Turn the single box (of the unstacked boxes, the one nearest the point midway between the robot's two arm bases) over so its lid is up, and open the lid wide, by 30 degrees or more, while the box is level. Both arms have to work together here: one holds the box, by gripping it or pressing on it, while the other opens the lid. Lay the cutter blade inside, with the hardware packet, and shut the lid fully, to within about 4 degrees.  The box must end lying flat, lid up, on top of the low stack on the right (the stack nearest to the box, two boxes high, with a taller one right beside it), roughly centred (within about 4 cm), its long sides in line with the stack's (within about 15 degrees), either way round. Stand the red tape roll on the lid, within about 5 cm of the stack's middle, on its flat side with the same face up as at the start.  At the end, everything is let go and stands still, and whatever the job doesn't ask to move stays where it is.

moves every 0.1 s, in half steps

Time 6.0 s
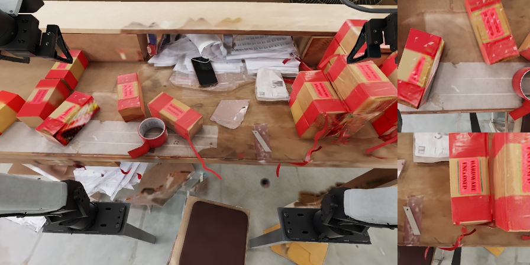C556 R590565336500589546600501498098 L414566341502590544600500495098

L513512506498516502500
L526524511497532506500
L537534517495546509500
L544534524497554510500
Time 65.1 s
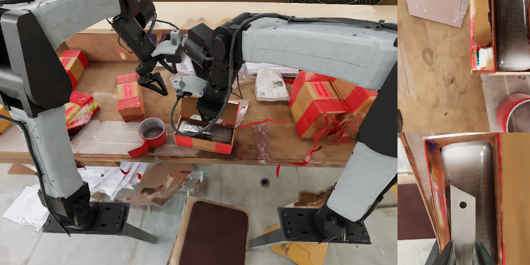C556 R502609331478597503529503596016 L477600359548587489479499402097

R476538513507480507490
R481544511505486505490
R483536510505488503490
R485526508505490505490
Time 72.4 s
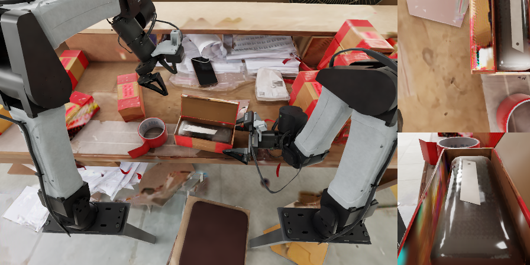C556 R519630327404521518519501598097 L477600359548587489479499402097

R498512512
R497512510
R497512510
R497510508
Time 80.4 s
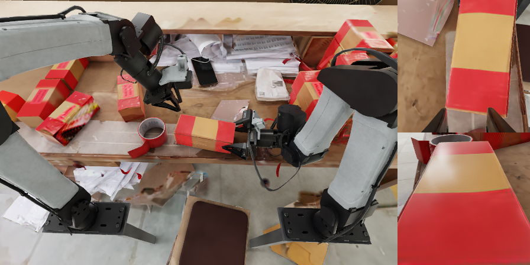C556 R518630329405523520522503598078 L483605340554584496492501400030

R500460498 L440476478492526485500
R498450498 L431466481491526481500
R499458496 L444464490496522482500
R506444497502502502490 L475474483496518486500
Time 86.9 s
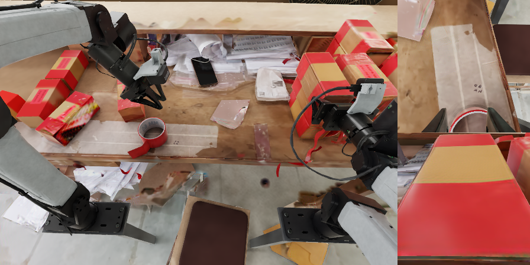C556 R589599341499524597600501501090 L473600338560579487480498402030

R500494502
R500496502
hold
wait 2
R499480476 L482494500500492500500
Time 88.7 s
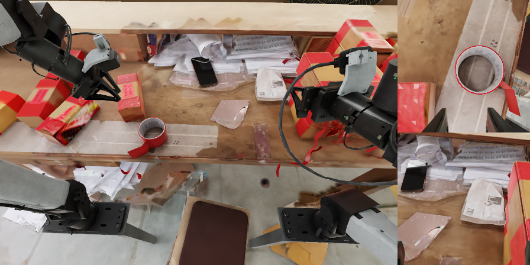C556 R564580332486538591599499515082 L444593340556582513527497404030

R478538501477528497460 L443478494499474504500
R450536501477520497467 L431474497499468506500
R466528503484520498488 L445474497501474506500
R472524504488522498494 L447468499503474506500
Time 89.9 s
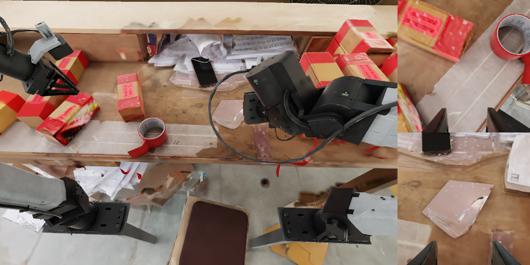C556 R533593334491563577599498512040 L417587340543585531564495424030

R454526500490510497500 L441470500503472506500
R436530501485508496500 L430466502503466508500
R454526500489508495500 L444472502503474506500
R455526498489508495500 L444474502501474506500
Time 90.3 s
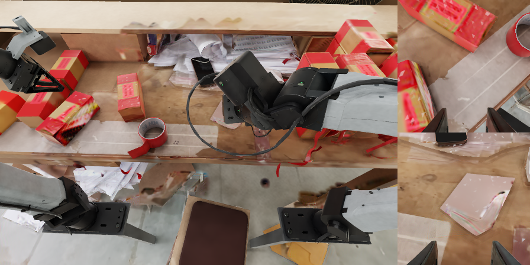C556 R522597335492568573599499512040 L409584339536586537575497434030

R451528497487506496500 L440476502499472504500
R433534499483504494500 L426472502499466506500
R449532497485504494500 L442476502499474506500
R451536493483504494500 L465482499501484504500
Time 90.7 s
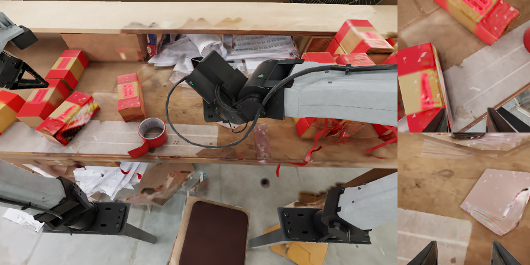C556 R511600336492573568599499512040 L400581340530587540583497444030

R446536489483502494500 L484488500500492502500
R430540491481502495500 L488490500500494502500
R450538489483502492500 L488490502
R452540488483502492500 L488488502503496504500
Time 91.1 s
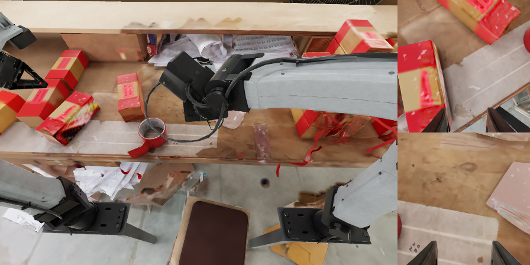C556 R500603337491577564599501513040 L400581340530587540584496446030

R450540489481502491500 L488488502503496504500
R434544489481500491500 L490490501
R452542486483500490500 L494494501
R455546482482500488500
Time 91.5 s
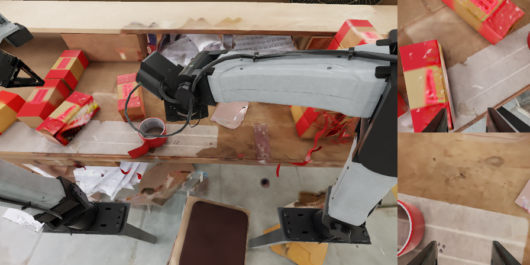C556 R488606337490582557599502514040 L399580340528587541585498447030

R453544484480502489500
R440544488480502489500
R455546484482502488500
R473552480482502486500
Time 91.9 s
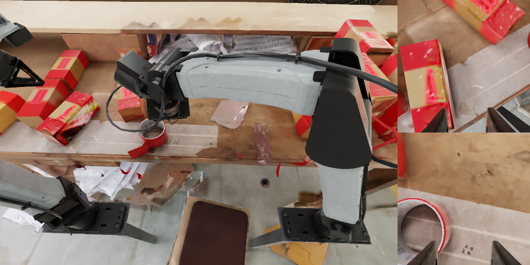C556 R476610338489585551599504515040 L399580340527587541585498447030

R485550480484502486500
R484546484486502486500
R488544484488500486500
R494542483490500487500
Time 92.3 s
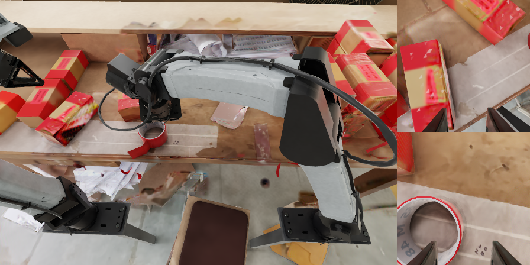C556 R471613338490588547599504515040 L399580340527587541585498447030

R500540482490502487500
R500536484492502487500
R498536484492502487500
R498538484492502487500
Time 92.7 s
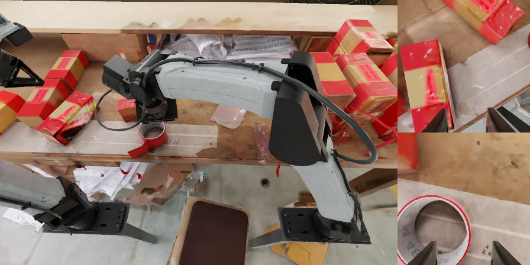C556 R468614338490589545599504515040 L399580340527587541585498447030

R500538484492502487500
R506534483494502487500
R512532482494502487500
R514528484496502486500
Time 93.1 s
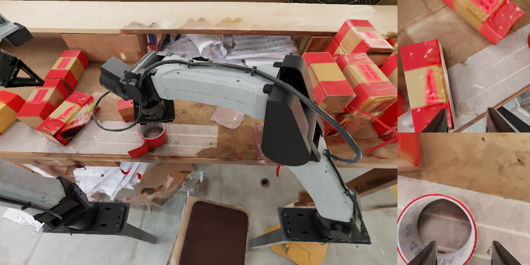C556 R467615338490589544599503515040 L399580340527587541585498447030

R514528484496502488500
R512528486496502488500
R512528486496502488500
R512528488496502488500
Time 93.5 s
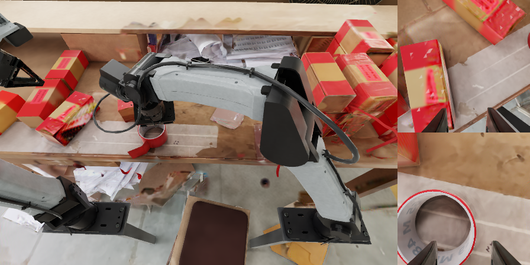C556 R467617337492590542599502515040 L399580340527587541585498447030

R511520492499502490500
R510508499
R506498503
R505496503
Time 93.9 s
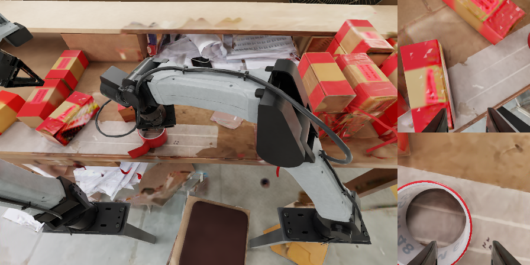C556 R468619336495591541599499515040 L399580340527587541585498447030

R503496504
R501496504
R500496502
hold
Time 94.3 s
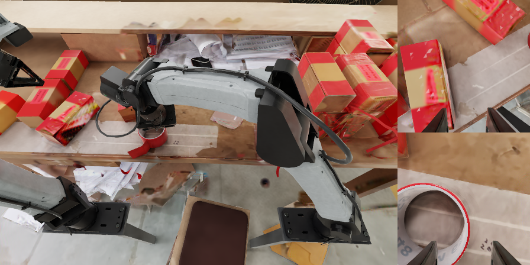C556 R469619336496591542599498514040 L399580340527587541585498447030

hold
R500516512
R499528522
R498534527
R499546520
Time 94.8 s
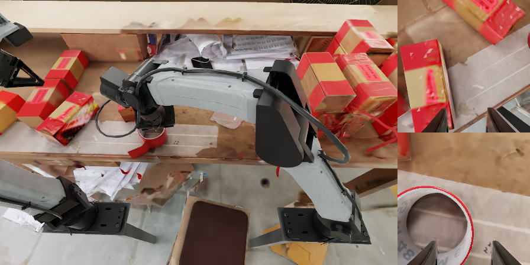C556 R468621337495590543599499514040 L399580340527587541585498447030

R502550518
R504548514
R500540512
R498534512
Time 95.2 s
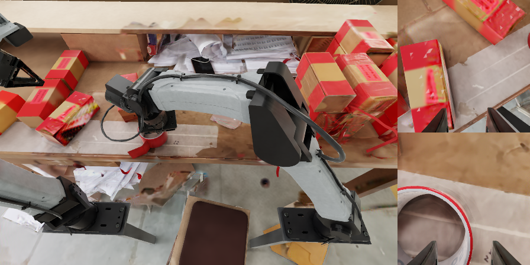C556 R468626337496590542599498514040 L399580340527587541585498447030

R500534512
R500534512
R502536512
R502530512
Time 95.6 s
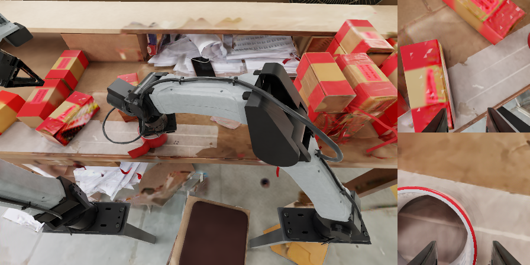C556 R468628338495590543599499514040 L399580340527587541585498447030

R504524512
R504520512
R504518512
R505518509
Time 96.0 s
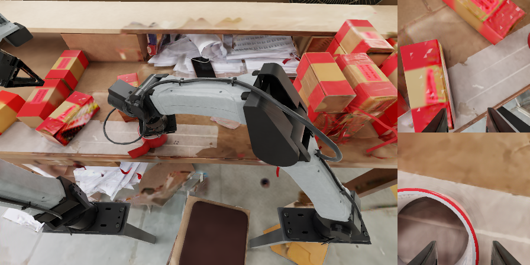C556 R468629338495590543599499514040 L399580340527587541585498447030

R505516507
R503510504
R498504500
hold
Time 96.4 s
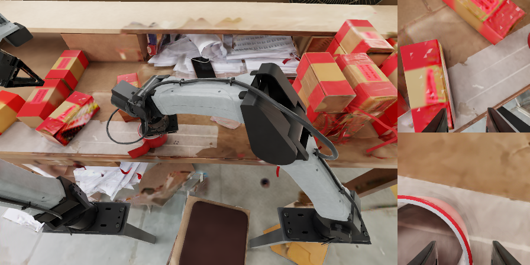C556 R469631339496590543599498514040 L399580340527587541585498447030

hold
hold
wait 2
R500500498498500502460
R500500498498500502460
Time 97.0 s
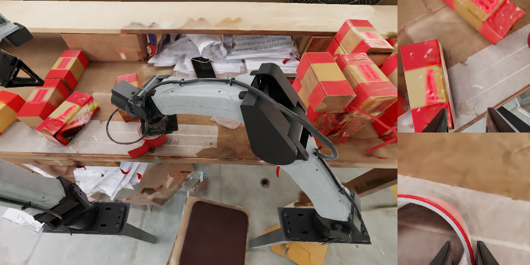C556 R468631339495590542599498515019 L399580340527587541585498447030

R500498498500500500482
R502498498500500500494
R500498498500500500494
R502498500500500500494
R502476500
R502452500
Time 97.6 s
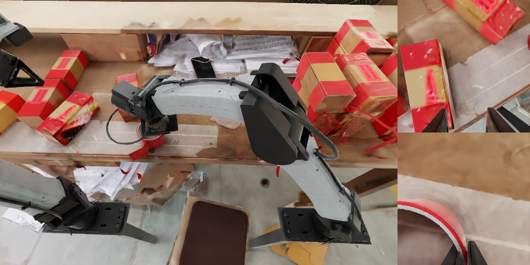C556 R469631339495591542599498515007 L399580340527587541585498447030

R523414503
R540380511
R563378516
R578378522505500505494
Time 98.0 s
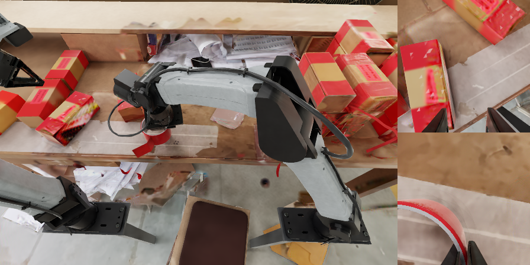C556 R475623340498592540599496514007 L399580340527587541585498447030

R586392520507500507494
R560426512505498505494
R556442508505496503494
R556444510505496505494
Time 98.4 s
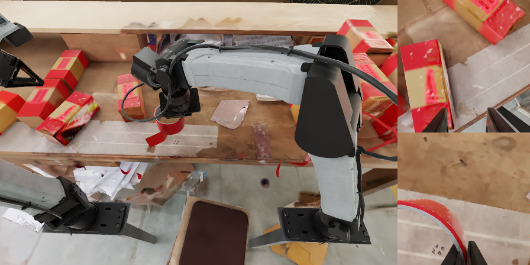C556 R487615342499592540599495514007 L399580340527587541585498447030

R570436512505496505494
R551430517507498509494
R547424520510498513494
R553428515508496511494
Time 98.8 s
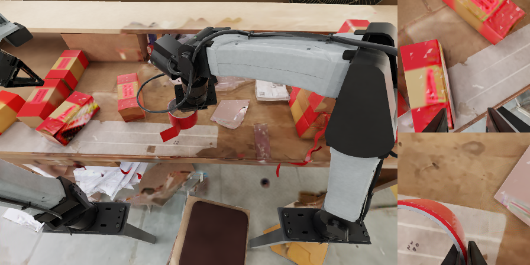C556 R497610344499592540599495514007 L399580340527587541585498447030

R568434513505496507494
R553438515507498507494
R555436515507496507494
R560440508505494505494
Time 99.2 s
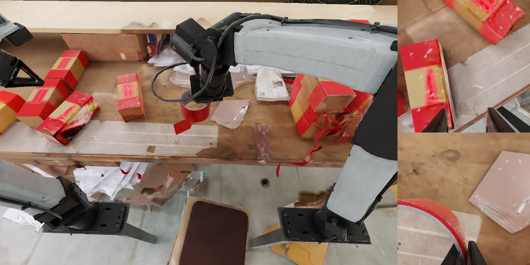C556 R505605346498591540599497513007 L399580340527587541585498447030

R574438508505494505494
R560442508505498505494
R558440508507496505494
R559442506505494505494
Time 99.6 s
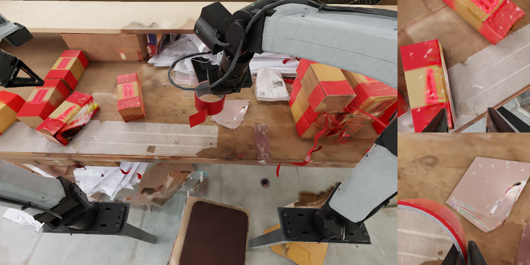C556 R517599349497591540599497513007 L399580340527587541585498447030

R573440504505494503494
R561446504505496503494
R559444502505496503494
R561446502505494503494
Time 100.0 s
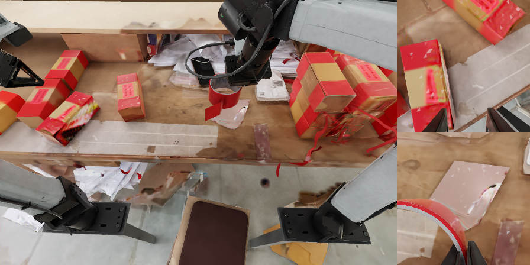C556 R527594351497592540599498513007 L399580340527587541585498447030

R573442504503494504494
R559446504505496503494
R557442502506494503494
R555438503507492505494
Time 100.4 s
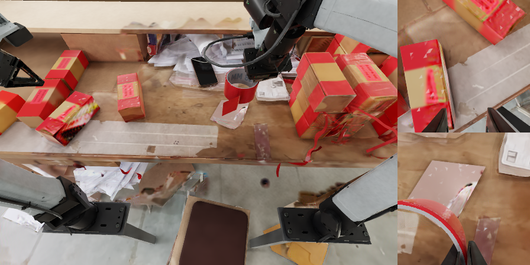C556 R538591352498592538599497512007 L399580340527587541585498447030

R568430507509492507494
R556430508511494507494
R551428507511492507494
R551428505511490505494
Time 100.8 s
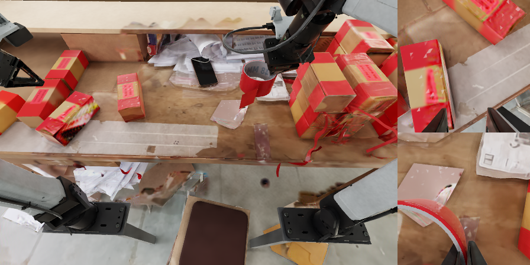C556 R549586354497592538599498512007 L399580340527587541585498447030

R564426507509492505494
R553434505511494505494
R551434503511492505494
R553436501509490505494
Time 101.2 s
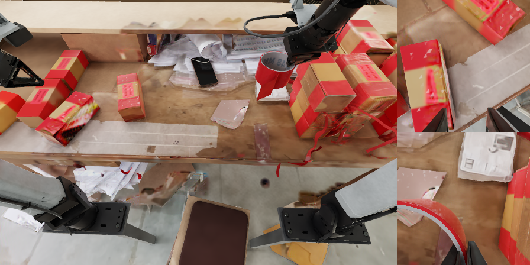C556 R559581356497592538599498512007 L399580340527587541585498447030

R565428503509492505494
R551438505508494503494
R549450503506492503494
R551462505502490502494
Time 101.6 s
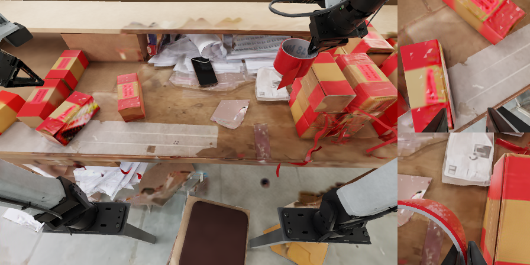C556 R570573357496591541599499511007 L399580340527587541585498447030

R564460511503490504494
R552462509504492501494
R549472507505490503494
R553482505503490504494
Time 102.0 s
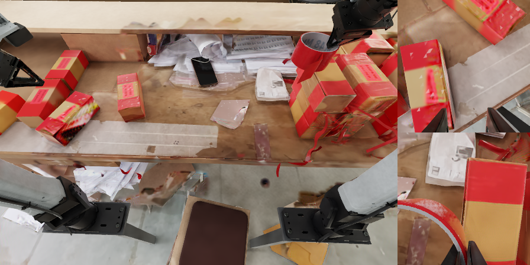C556 R582571359496592540599499511007 L399580340527587541585498447030

R566486511505490503494
R552486511504492501494
R546492512506490501494
R546494512506490503494
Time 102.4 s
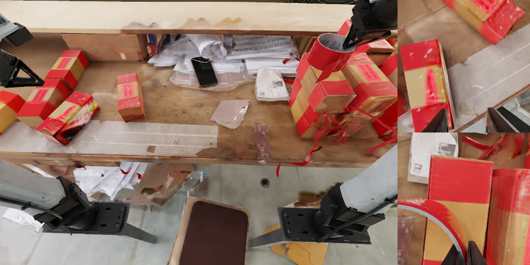C556 R593572360496592538599500511007 L399580340527587541585498447030

R551498515509490505494
R553498517508494503494
R527502517510492503494
R504504518512490500494
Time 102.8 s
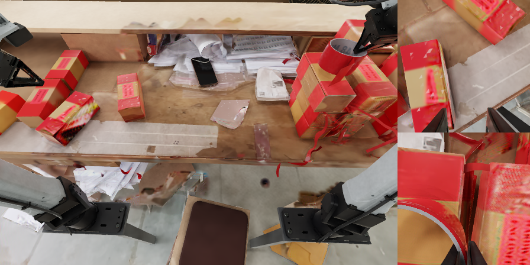C556 R601576361495593537599501512007 L399580340527587541585498447030

R494506515512492500494
R491504511512494500494
R493492511516496500494
R491484509518496500494
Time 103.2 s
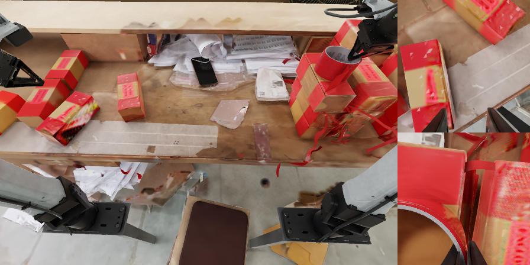C556 R601581361494593536599501513007 L399580340527587541585498447030

R493488509514496500494
R493494509512496500494
R493498509510496503494
R493496509510496503494
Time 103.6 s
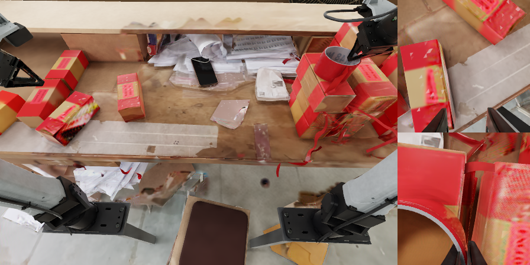C556 R601581361495592538599500513007 L399580340527587541585498447030

R491496509508496503494
R491496509506496503494
R493494509506496503494
R491496509506496503494
R491496509506496503494
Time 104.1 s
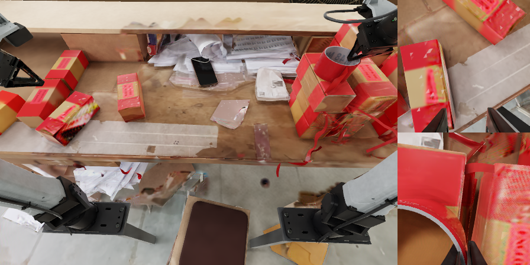C556 R601581361495592540599500513007 L399580340527587541585498447030

R493496507505496503530
R493494507505498503530
R495496505502498502522
R498496502
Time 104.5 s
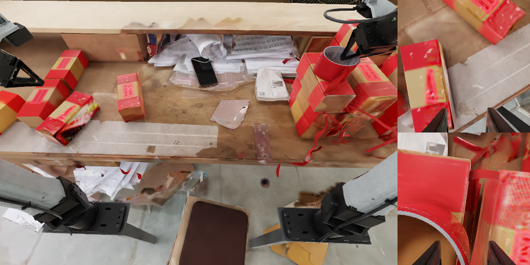C556 R600581362493591542599501515035 L399580340527587541585498447030

hold
R504498499
R504498497
R504496499
R502498500
hold
R502496498
R504496497
R504498497
